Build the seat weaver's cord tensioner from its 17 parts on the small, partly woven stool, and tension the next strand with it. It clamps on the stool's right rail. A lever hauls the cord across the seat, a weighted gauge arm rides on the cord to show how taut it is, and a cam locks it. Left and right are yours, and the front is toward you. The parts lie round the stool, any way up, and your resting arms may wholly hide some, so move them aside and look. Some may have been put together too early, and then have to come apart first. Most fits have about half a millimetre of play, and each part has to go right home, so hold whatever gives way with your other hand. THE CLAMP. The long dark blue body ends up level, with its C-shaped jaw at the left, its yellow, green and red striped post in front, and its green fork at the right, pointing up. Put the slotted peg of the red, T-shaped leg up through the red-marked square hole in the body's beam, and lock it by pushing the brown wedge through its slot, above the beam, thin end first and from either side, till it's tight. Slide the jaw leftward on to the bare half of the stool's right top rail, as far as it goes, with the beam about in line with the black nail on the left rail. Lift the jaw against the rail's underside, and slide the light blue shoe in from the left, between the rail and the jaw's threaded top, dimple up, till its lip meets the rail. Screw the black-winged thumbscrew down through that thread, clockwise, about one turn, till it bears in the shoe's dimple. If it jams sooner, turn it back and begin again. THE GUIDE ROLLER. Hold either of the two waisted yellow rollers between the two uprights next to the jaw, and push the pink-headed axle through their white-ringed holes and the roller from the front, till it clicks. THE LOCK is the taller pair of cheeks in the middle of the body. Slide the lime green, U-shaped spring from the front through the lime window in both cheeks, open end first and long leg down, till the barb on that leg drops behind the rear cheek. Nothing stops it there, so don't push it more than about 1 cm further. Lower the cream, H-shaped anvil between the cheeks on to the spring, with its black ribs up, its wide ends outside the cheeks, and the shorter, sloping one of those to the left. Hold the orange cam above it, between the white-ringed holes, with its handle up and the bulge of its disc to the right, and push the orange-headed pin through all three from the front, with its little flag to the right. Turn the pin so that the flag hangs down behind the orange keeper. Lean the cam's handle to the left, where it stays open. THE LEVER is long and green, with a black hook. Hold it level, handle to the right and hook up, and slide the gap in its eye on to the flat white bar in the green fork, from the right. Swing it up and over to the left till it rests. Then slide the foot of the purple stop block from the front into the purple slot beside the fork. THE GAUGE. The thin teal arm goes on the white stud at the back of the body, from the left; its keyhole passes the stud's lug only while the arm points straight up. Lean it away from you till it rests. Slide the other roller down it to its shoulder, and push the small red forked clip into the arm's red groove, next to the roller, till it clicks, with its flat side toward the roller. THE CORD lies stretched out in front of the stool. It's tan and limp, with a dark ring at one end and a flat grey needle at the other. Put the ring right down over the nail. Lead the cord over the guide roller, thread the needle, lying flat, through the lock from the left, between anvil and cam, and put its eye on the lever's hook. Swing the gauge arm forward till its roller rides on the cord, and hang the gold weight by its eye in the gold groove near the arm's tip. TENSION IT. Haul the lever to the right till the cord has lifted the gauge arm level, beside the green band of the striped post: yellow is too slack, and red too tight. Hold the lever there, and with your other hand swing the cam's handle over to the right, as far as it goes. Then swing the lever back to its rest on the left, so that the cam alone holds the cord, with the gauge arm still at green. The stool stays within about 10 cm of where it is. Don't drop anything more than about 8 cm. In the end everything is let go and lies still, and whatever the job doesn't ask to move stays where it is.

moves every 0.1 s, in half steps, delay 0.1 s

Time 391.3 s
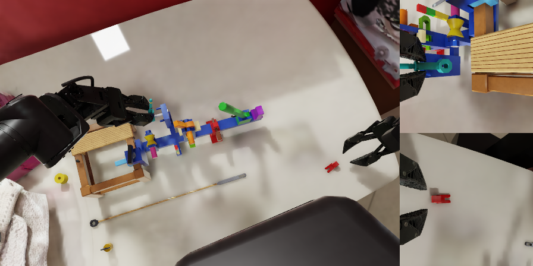C576 R611725288459587471443500582031e637605260 L467696315559579519472499596015e404600233

L487500495505498481490
L485502494505500481490
L491502496504500489490
L496504499
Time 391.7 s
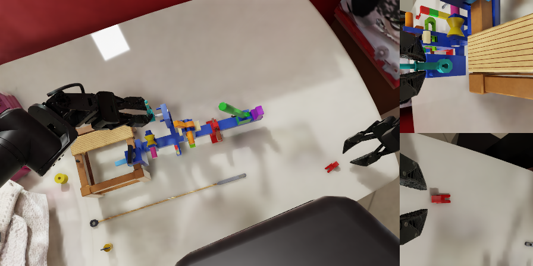C576 R611725288459587471443500582031e637605260 L465696314568570522472498596015e404603230

L501500498
L501498496
L501498498
L500500500
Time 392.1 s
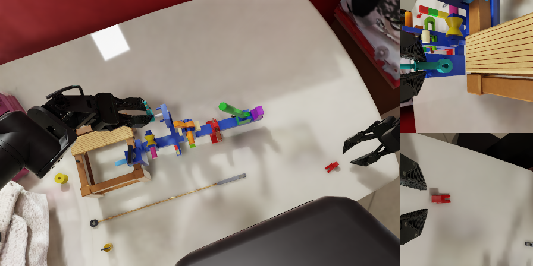C576 R611725288459587471443500582031e637605260 L466696314568570522471498596015e404604230

L499500502
L499500504
hold
L501500503
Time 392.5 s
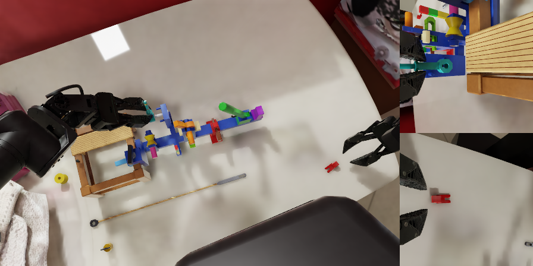C576 R611725288459587471443500582031e637605260 L466696314568570522472498596015e404604230

L502498501
L502498501
L504500501
L504500501
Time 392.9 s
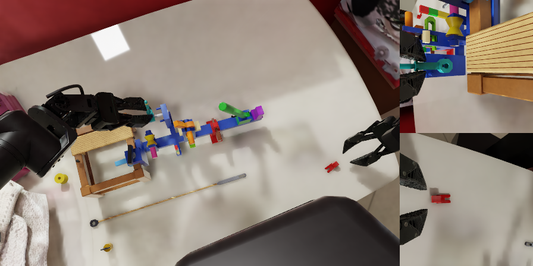C576 R611725288459587471443500582031e637605260 L466696315568570522471498596015e404604230

L506500502
L507500503
L508500501
L508500501
L506500500
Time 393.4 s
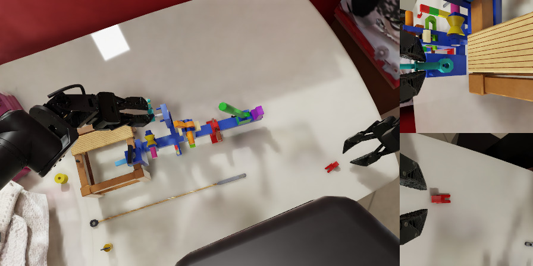C576 R611725288459587471443500582031e637605260 L467696315568570522471498596015e404604230

hold
hold
hold
L498500499504500491490
L494498498506502483490
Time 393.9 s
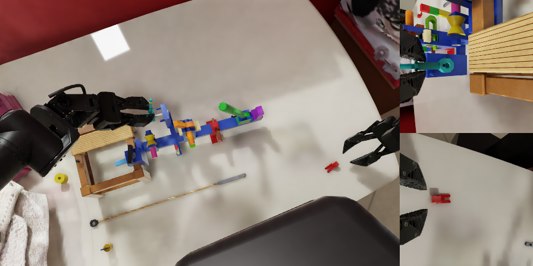C576 R611725288459587471443500582031e637605260 L467696315570568523472497596015e405605230

L487502495505500481490
L487502495505500481490
L494504498504500489490
L499504502
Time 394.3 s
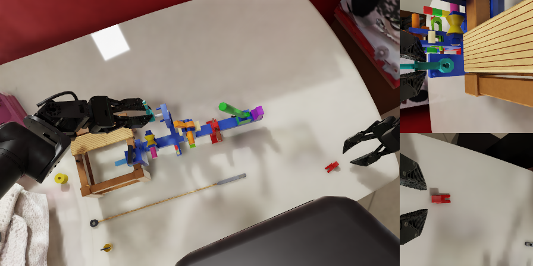C576 R611725288459586471443500582031e637605260 L465696314577558525471497596015e406609229

L502498505
L502496505
L503498503
L504498500
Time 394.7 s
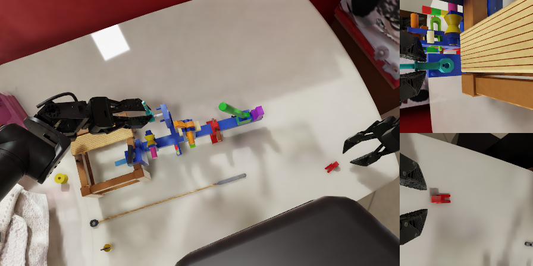C576 R611725288459586471443500582031e637605260 L466696314577558525472497596015e406610229

L504498500
L503500497
L503500497
L503498499
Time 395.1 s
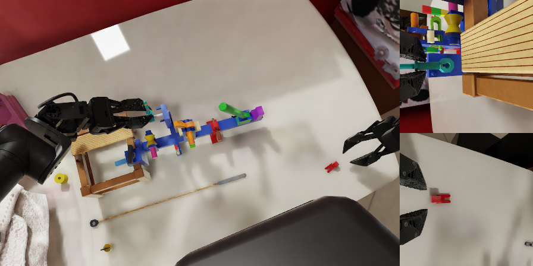C576 R611725288459586471443500582031e637605260 L466696315577558525471497596015e406610229

L504498500
L504498501
L506498502
L507498503
L507498503
L508498501
L508498501
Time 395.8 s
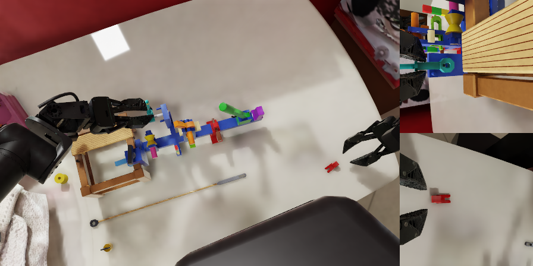C576 R611725288459586471443500582031e637605260 L467696315577558525471497596015e406610229

L508500501
L508500501
L506498502
hold
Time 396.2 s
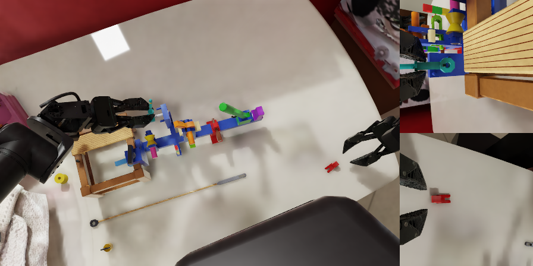C576 R611725288459586471443500582031e637605260 L467696315577558525471497596015e407610229

hold
hold
L498498499504500491490
L494498498507502481490
L485502494506500479490
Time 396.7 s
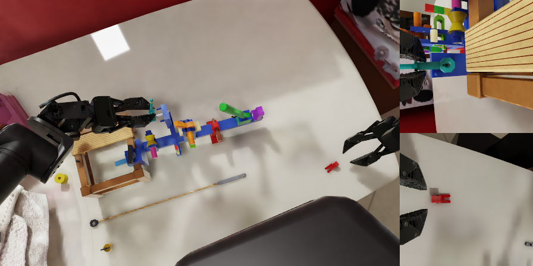C576 R611725288459586471443500582031e637605260 L468695315581552526472496596015e408613230

L484502496506500479490
L490502498505500487490
L499504502
hold
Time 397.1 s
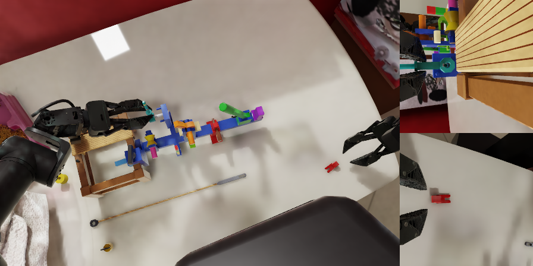C576 R611725288459586471443500582031e637605260 L467695315586543527472496596015e412619230

L497498501
L496500499
L496502499
L496504499
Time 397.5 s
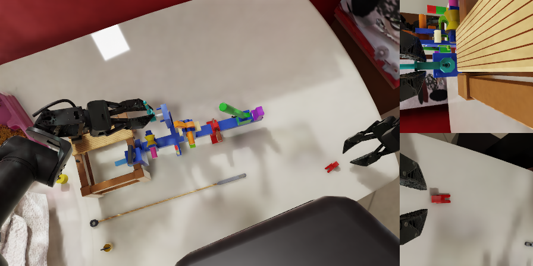C576 R611725288459586471443500582031e637605260 L467695315586543527472495596015e413619230

L496506499
L496504499
L496502499
hold
L496500499
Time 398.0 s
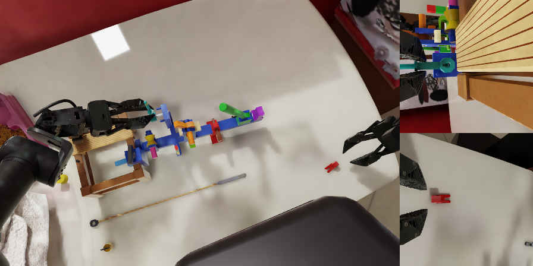C576 R611725288459586471443500582031e637605260 L467695315586543527472495596015e413619230

L498500499
L500500500
L502500501
L504500501
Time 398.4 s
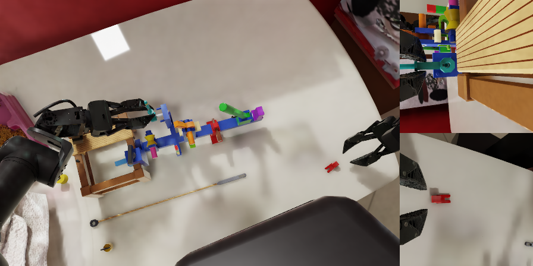C576 R611725288459586471443500582031e637605260 L468695315586543527472495596015e413619230

L504500501
L504500501
L504500501
hold
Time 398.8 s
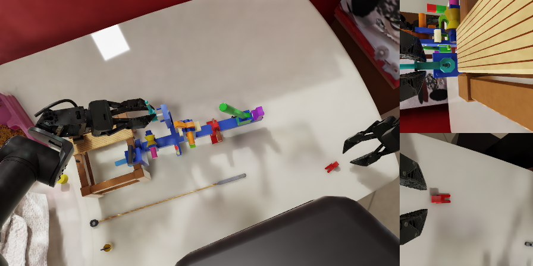C576 R611725288459586471443500582031e637605260 L468695315586543527472495596015e413619230

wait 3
L507500503
L514500503
L514500503
L512500502
